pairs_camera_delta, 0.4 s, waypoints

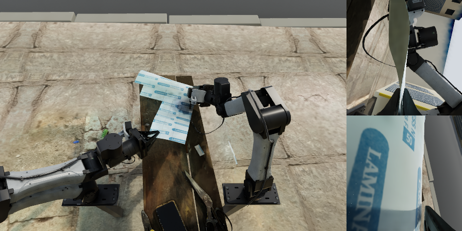R 102 -117 1026, -60 -34 72, 15 -94 -32, 38. L -64 68 783, 78 -40 49, 1 -77 -64, 3. Camera 873, 0 -53 -85

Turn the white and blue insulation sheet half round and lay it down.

R: position x=+33 y=+10 z=-17 rotation rx=-0.2 ry=+0.5 rz=+1.6 grip=+1 | L: position x=+1 y=-1 z=-4 rotation rx=-0.4 ry=+1.2 rz=-0.1 grip=-3
